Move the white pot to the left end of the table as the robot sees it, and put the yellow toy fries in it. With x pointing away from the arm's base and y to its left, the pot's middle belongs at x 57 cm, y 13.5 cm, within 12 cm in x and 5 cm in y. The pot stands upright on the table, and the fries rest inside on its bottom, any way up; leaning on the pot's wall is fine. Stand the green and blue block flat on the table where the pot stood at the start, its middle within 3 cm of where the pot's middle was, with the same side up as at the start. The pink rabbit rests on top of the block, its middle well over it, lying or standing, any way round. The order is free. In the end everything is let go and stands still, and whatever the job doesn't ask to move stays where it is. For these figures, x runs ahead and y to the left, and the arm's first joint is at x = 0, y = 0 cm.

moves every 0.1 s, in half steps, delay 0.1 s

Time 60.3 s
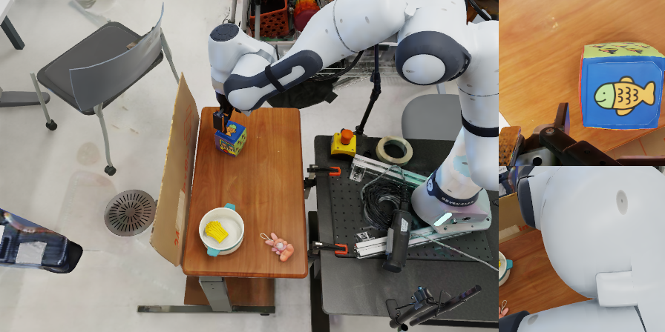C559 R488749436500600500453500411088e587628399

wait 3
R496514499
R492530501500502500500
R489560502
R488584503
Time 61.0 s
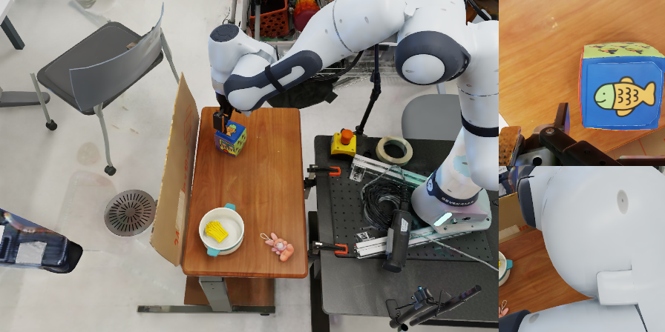C559 R487750436500600500454500411088e586629399

R490590503
R490586503
R490562503
R489542502
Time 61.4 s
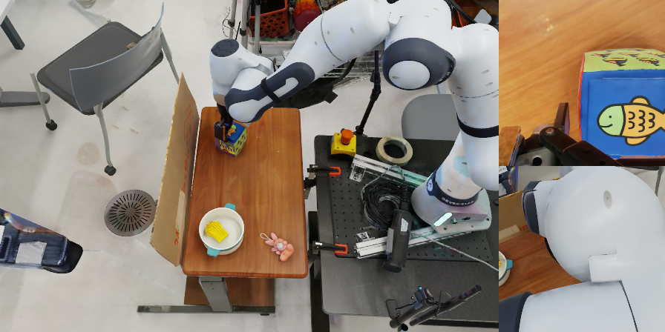C559 R488761436500600500454500411088e582633400

R486522502500504500460
R486510502500504500460
R486504502499504502460
R488506503500504500460
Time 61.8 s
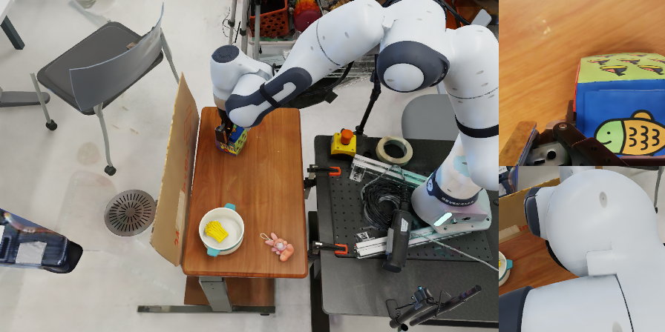C559 R488765436500600500454500411073e581635401

R494492495500504500460
R501476488500504500460
R522462446500504500460
R542450405
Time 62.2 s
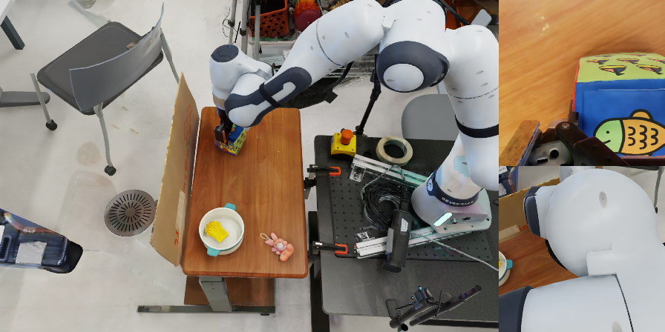C559 R487764436500600500453500412072e581634400

R566446358
R586448330
R601458321
R608468324
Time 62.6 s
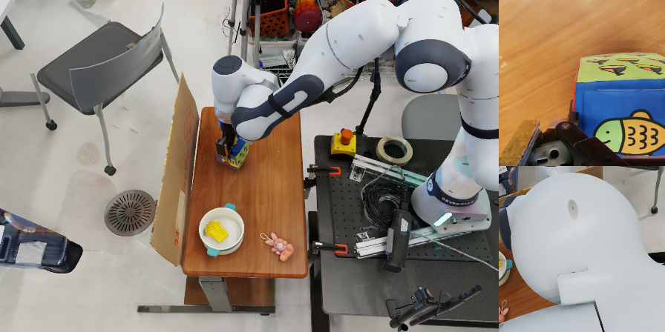C559 R491760417500600499453499412072e586628394

R607480343
R600492360
R579502404
R561508440
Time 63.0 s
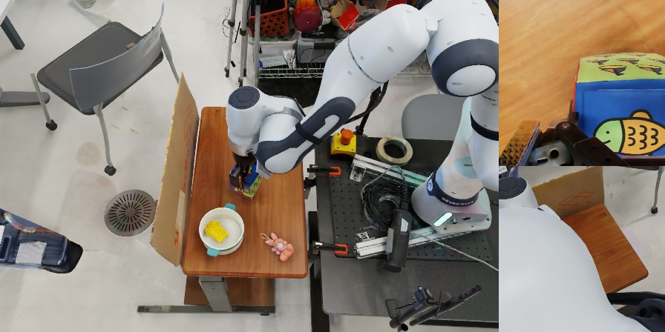C559 R502758392501600499453499412072e593621386

R541504478
R528498498
R519492504
R516490505
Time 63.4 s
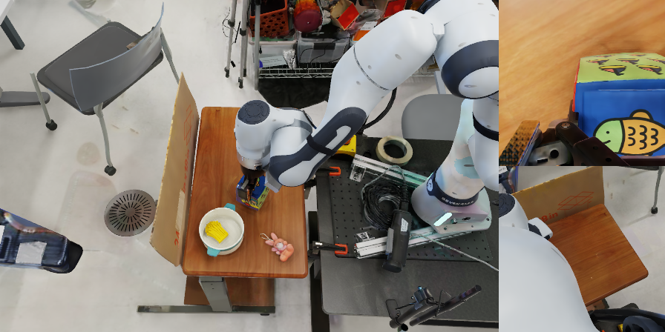C559 R506761386501600499453500412072e595619384

R516488505
R516488505
R516490505
R512492504
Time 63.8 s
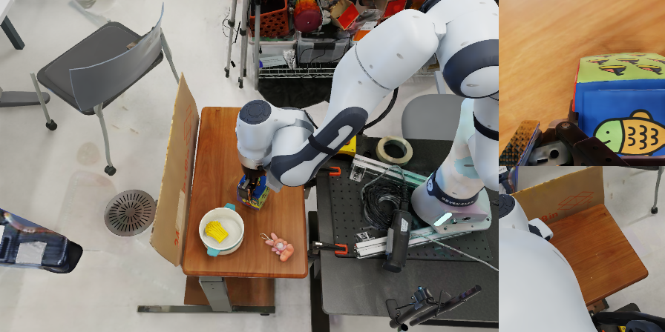C559 R507760386500600500452500412072e596619383

R507496500
hold
hold
R497502498
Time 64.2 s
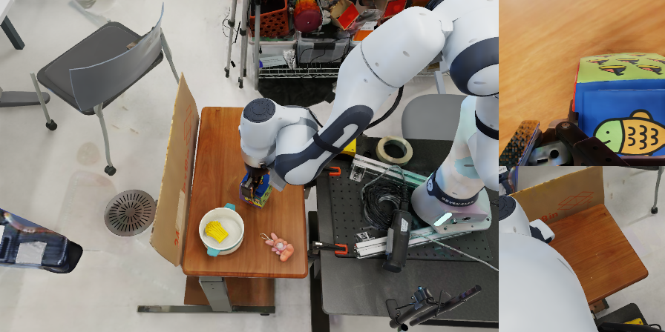C559 R509759387500600500452500412072e598617383

R496502499
R496502502
R496502502
R496502502
R496502499
R496502499
R496502499
R493516500
R490530500
R490538500
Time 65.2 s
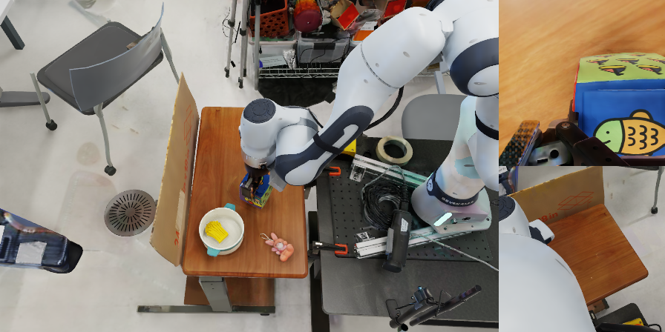C559 R509759386500600500452500412072e598618383

R492540501
R492532501500500500516
R490520500500500500516
R490512500500500500516
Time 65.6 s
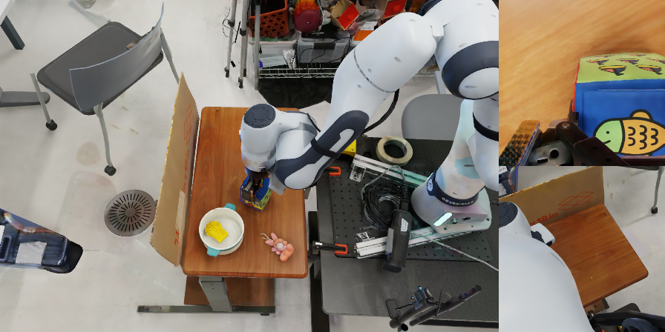C559 R509763386500600500452500412075e595619383

R490506500500500500510
R492490501
R493476500
R496444499
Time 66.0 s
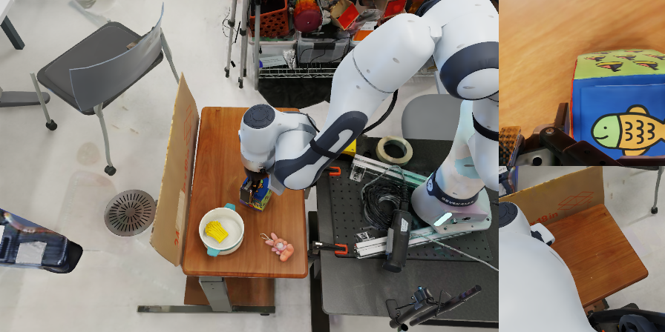C559 R508763386499600500452500412088e595619383

R501416498
R520406472498506496495
R536406447499512494495
R562434401499522494488
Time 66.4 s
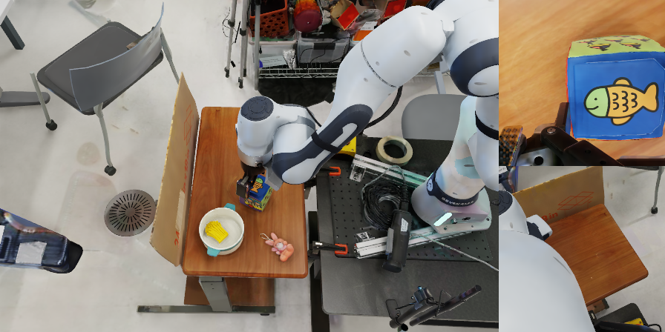C559 R505755386498600500451499413085e599617383

R582462367499530494492
R599494347499534494489
R604512343499536494500
R593524365500534497500
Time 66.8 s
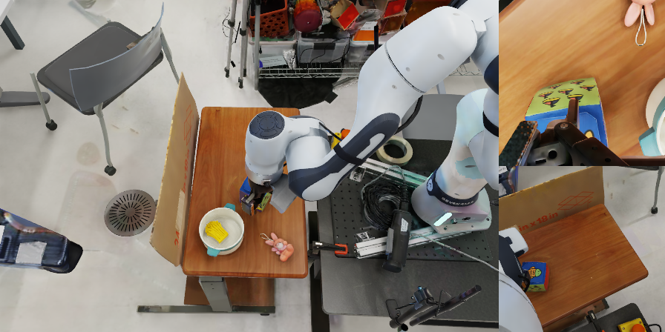C559 R513750366499600500439499421072e606613378

R580532387500530500500
R557532428500522500500
R539530459500516500500
R522520486500510500500
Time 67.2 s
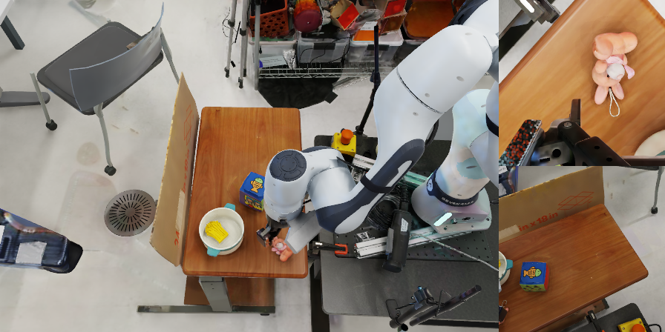C559 R523754348500600500429500430070e608612374

R511514498500506500500
R508508503
R506506502
R506506502
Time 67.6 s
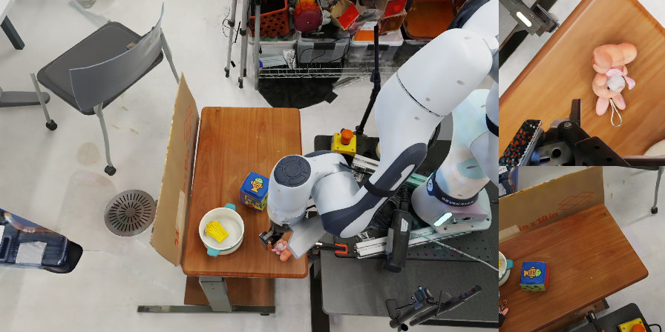C559 R524756346500600500427500432070e608613373

R506506502
R506506502
R504504501
hold
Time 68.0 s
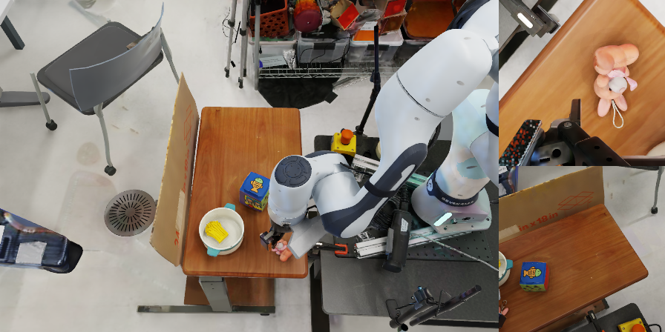C559 R525756347500600500426500432070e608613373

hold
hold
hold
hold
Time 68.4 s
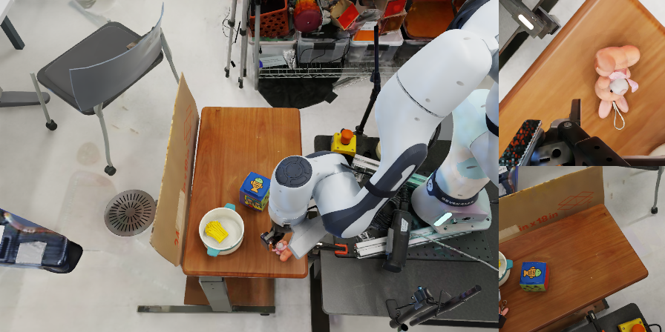C559 R525756346500600500426500432070e608613373

R497516500500498500500
R493534500500496500500
R491562499
R491584499501494498500
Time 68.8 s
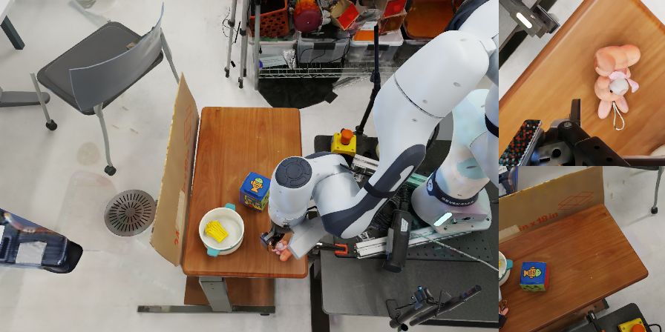C559 R525758347499600500427499432070e606613373

R493586500
R490580500
R486558502
R482538501
